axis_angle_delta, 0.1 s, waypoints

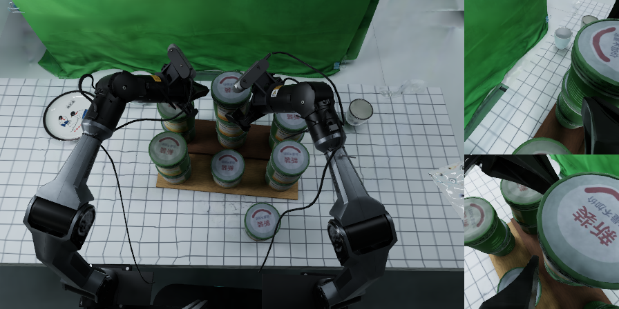R 420 -52 273, 37 56 -74, 82 -57 -3, 97. L 441 47 284, 41 -68 -61, -86 -52 0, 0. Camera 12 -29 938, 38 0 -93, 4 -100 2

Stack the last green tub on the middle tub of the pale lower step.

right position: -1.3 -2.5 4.2; rotation: 0.02 -0.95 -0.30 2.3; gripper: 9.9
left position: -0.2 0.6 3.3; rotation: -0.55 -0.34 -0.76 1.8
